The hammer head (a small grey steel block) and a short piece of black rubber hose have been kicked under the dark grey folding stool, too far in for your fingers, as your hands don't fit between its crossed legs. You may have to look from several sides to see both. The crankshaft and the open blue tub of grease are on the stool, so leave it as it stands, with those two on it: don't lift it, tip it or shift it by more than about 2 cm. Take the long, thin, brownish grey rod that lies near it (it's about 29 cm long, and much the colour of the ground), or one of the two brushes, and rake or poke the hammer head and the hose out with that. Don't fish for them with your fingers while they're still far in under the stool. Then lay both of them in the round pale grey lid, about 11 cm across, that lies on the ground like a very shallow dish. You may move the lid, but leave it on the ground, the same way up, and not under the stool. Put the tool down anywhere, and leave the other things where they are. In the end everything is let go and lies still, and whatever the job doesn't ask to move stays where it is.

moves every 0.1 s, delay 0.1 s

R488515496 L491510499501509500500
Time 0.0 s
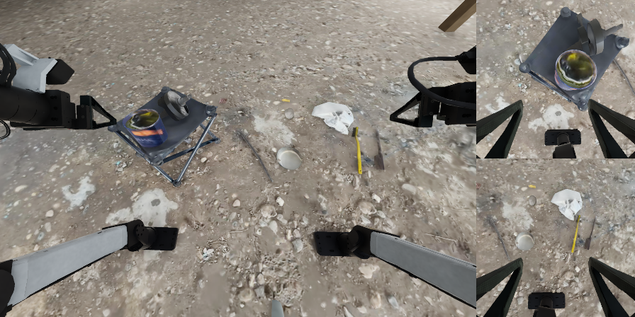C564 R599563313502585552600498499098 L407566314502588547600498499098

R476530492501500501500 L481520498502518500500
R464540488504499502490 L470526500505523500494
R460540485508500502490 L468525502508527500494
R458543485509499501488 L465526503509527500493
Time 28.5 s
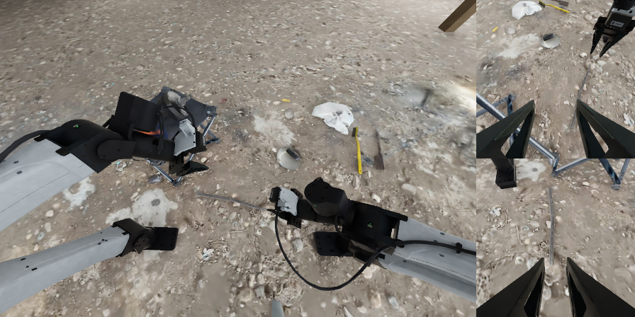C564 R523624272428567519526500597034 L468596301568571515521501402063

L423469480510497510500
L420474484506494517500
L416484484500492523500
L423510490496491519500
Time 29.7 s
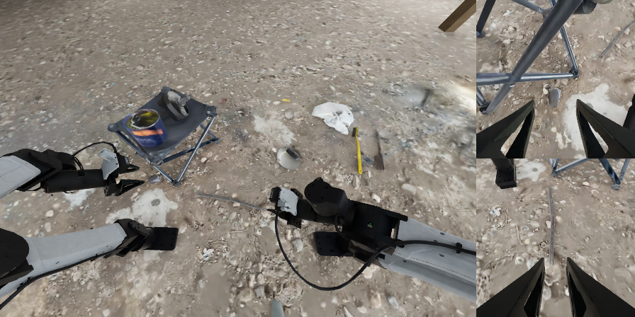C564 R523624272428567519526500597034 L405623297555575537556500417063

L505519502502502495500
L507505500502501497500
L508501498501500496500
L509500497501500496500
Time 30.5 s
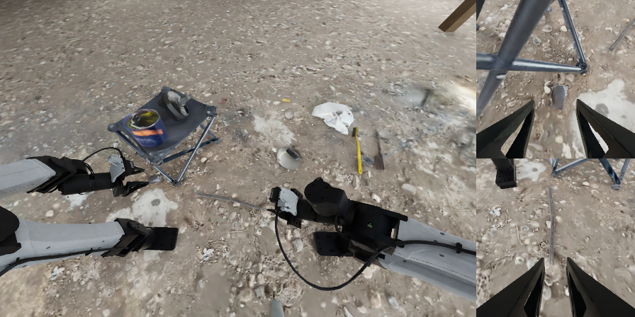C564 R523624272428567519526500597034 L403630298557573537555500416063

L506498499501500497500
L503499500
L501499500
hold
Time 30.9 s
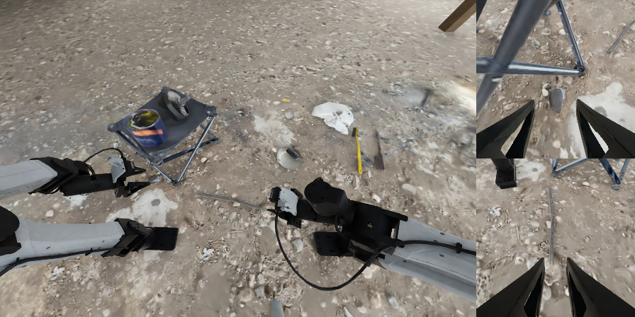C564 R523624272428567519526500597034 L405630298559571538555499416063

hold
hold
hold
L503509500500506501500
L506518501500512502500
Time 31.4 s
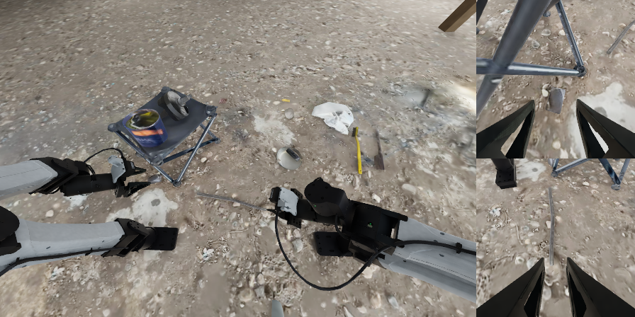C564 R523624272428567519526500597034 L405630298560571538554500416063

L509522501499514501500
L508522501499512501500
L506520498498506500495
L507519494496501499495
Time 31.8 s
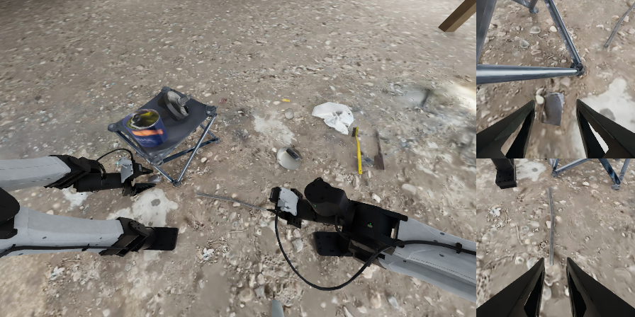C564 R523624272428567519526500597034 L408636299565570531544499410062

L506516494496499499492
L504514496497499499494
L501510499497499500460
L501507499497500500460
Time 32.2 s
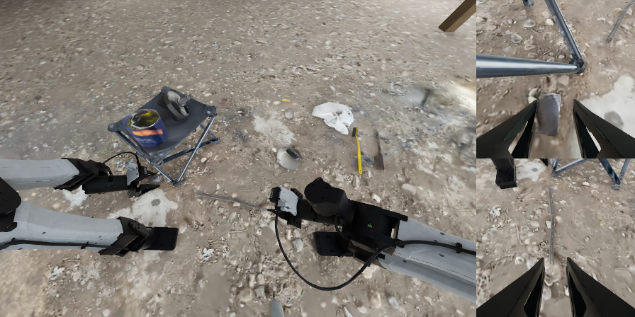C564 R523624272428567519526500597034 L409641298565570531544499410044

L499502500498499500467
L496499501498499501474
L490482500499499505474
L484465499500499508474
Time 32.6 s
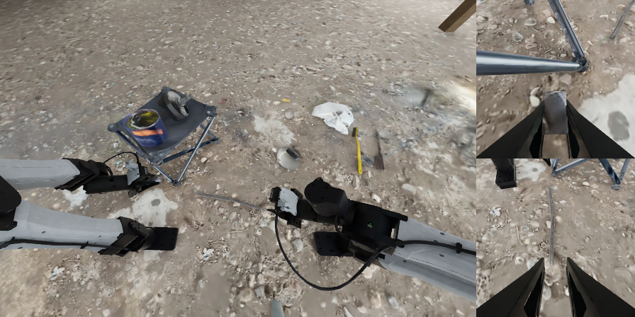C564 R523624272428567519526500597034 L409641298565570530544499410027

L496446487500507515490
L508436478501515520490
L525434471500519519490
L534437472500520516490
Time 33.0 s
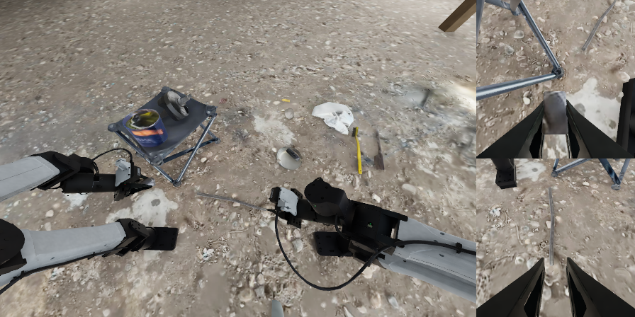C564 R523624272428567519526500597034 L414624289560578519534496406027

L543436481502516508490
L550433488502512501490
L559435504499505490490
L568437516495500482490
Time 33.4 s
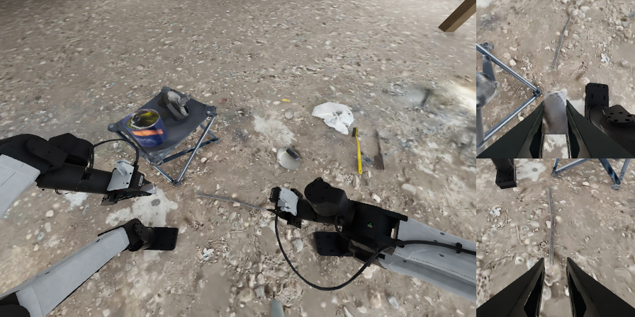C564 R523624272428567519526500597034 L430604280556582503509498400027

L573459528491494480490
L574478536488491481490
L571500537488489489490
L568513533489490497490
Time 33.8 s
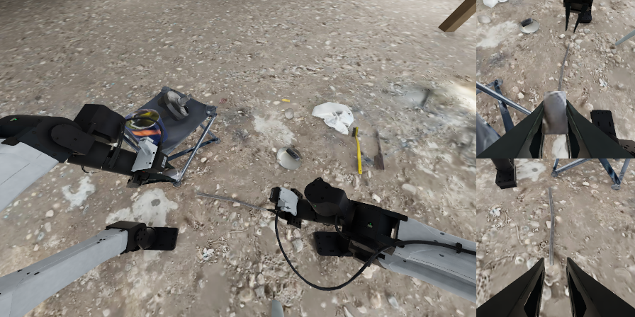C564 R523624272428567519526500597034 L453597291567574499502497400027

L569517529493491503490
L569521529497492508490
L569523528499491509490
L570519532502489509490
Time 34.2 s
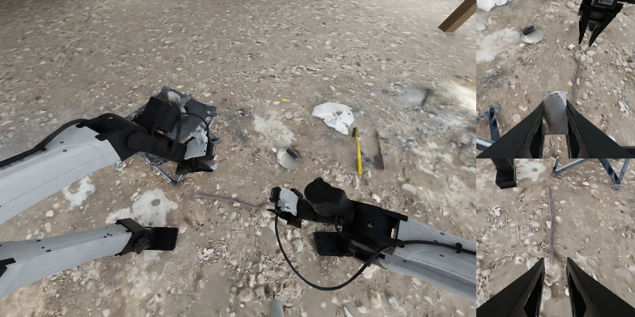C564 R523624272428567519526500597034 L478606300565576497501495400027

L573515533503486507490
L575513534504485505490
L576513534503481502490
L577513535503477500490
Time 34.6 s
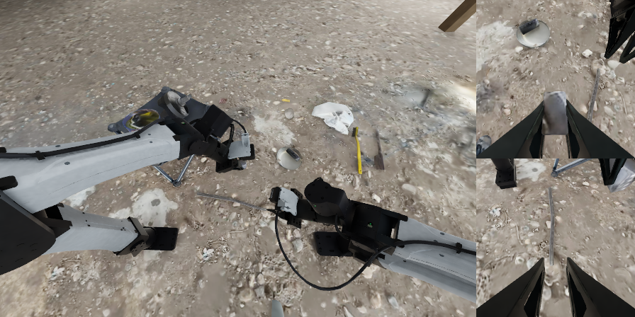C564 R523624272428567519526500597034 L502618306557582500506496400027

L577511536503472497490
L577510538504468495490
L573506539505466491490
L569503539507464489490
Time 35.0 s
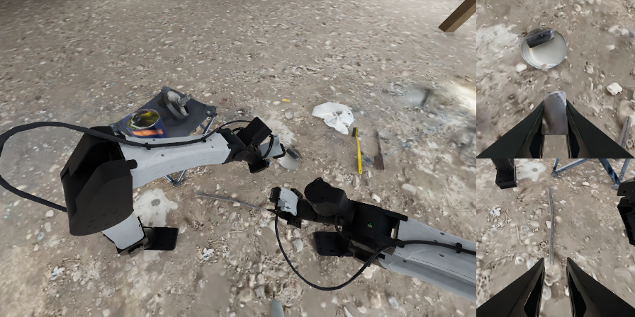C564 R523624272428567519526500597034 L527630313555583513526497404027

L559497535508468488490
L551492532509472488490
L537486525508481490490
L527481519507490492490
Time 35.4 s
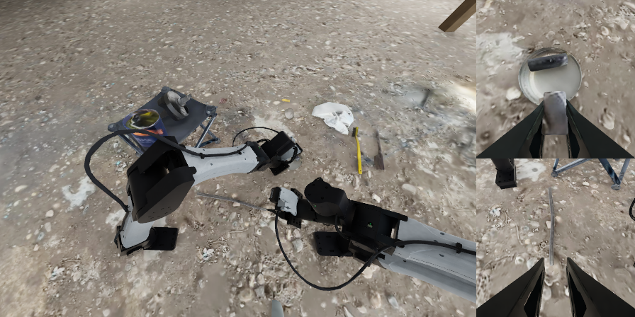C564 R523624272428567519526500597034 L544639318555579529548499412027

L518476517506493493490
L516473516506495493490
L514473515506495493490
L514474514506495493490
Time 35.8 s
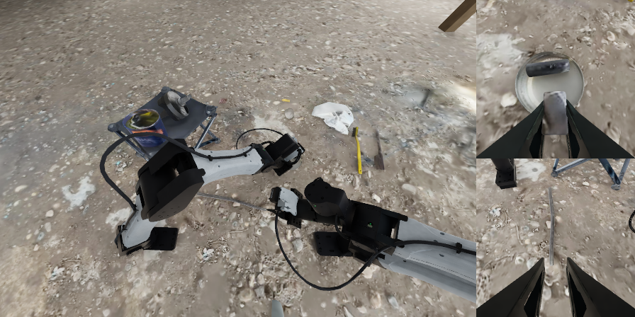C564 R523624272428567519526500597034 L547640319554578531551499414027

L513475514506496493490
L513475514506496494490
L510479511505496495490
L507485508503497496490
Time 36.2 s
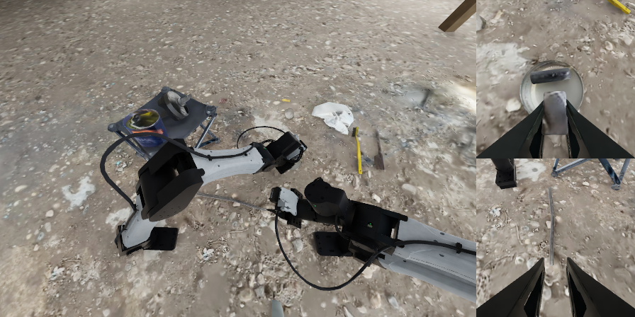C564 R523624272428567519526500597034 L549636321557575535553500415027

L502494503
L501497501
L501497500
L501497500
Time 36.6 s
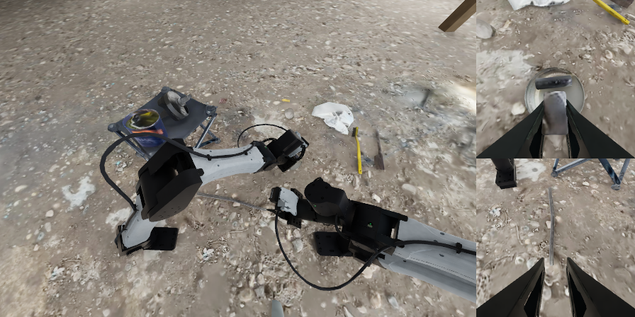C564 R523624272428567519526500597034 L550634323557573537555500416027

L501497500
L501497499
L501497499
L501498500
L501498500
L501497500
L500498500
L500498500
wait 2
L504506501
L508513503
L506521501
L501533498499500503490
L493541494497500506490
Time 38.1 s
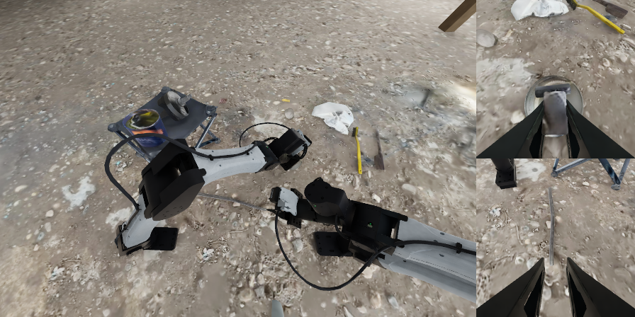C564 R523624272428567519526500597034 L553633324560570539555500416027

L489543492496500507490
L488536494497500506514
L488532494497500506514
L488527494497500506512
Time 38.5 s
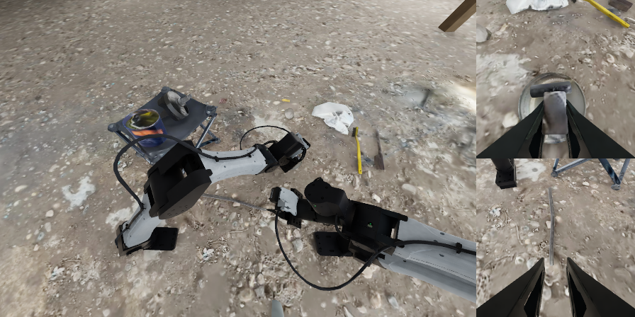C564 R523624272428567519526500597034 L554637324560570539554500416034

L485526493496500507500
L482508490497500507500
L478490487497499506500
L469471481497499506500
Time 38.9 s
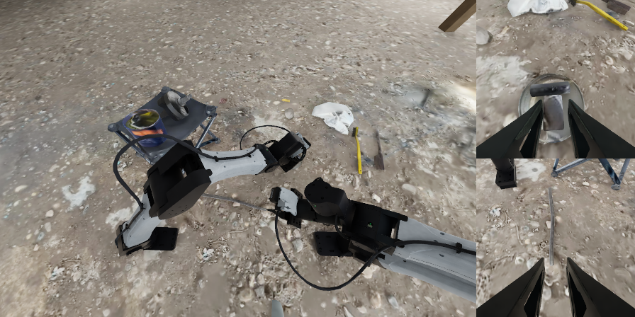C564 R523624272428567519526500597034 L553636324560570539554500416040

L464457478498499504500
L466466481499500504500
L469484485498500504500
L475511488497500507500
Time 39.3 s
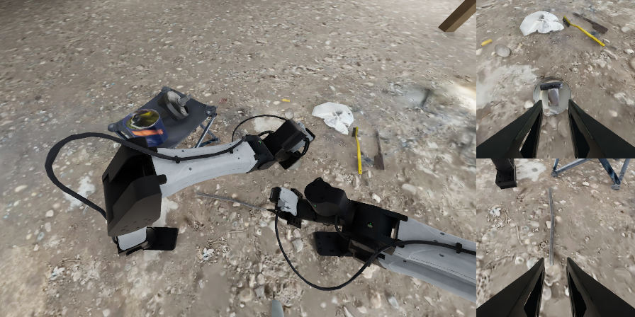C564 R523624272428567519526500597034 L547615319563567540554499416040

L479529490495500510500
L482533492495500510500
L484530493496500509500
L485529493496500508500
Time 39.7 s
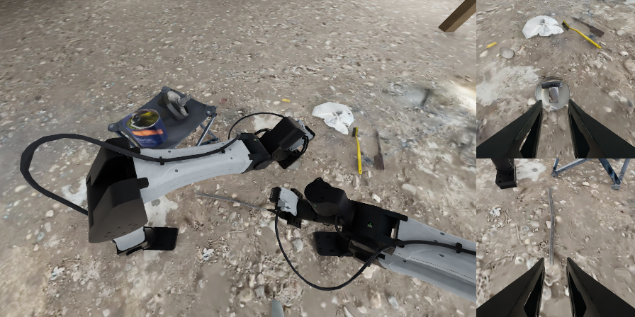C564 R523624272428567519526500597034 L545612318563567540554499416040

L485529494496500508500
L488523495497500507500
L493514498498500504500
L496508500
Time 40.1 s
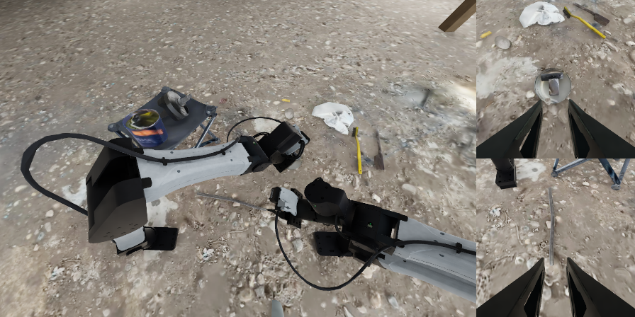C564 R523624272428567519526500597034 L542618317559571538554500416040

L497506500
L498505500
L499504501
L499503501
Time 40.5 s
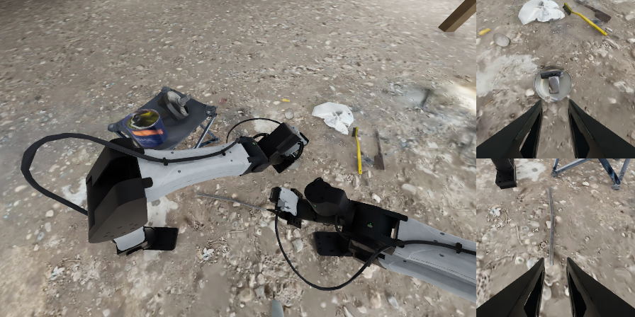C564 R523624272428567519526500597034 L542619316558572537554500416040

L500503500
L500502500
L500503500
L500502500
L500502500
L500502500
L500502500
L500502500
L500502500
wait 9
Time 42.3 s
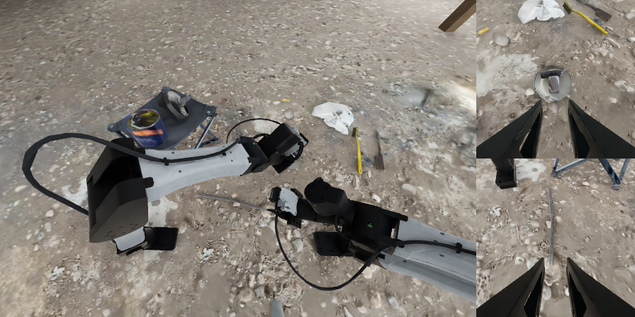C564 R523624272428567519526500597034 L542619316558572537554500416040

hold
hold
hold
hold
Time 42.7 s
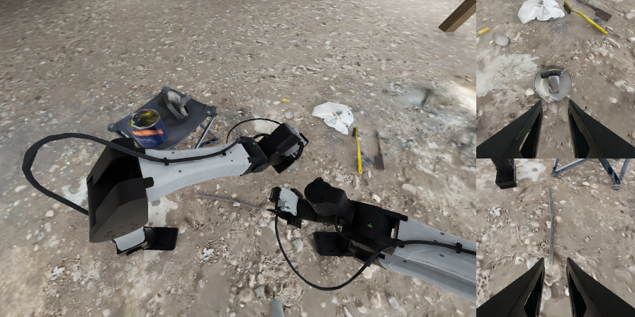C564 R523624272428567519526500597034 L542619316558572537554500416040

done
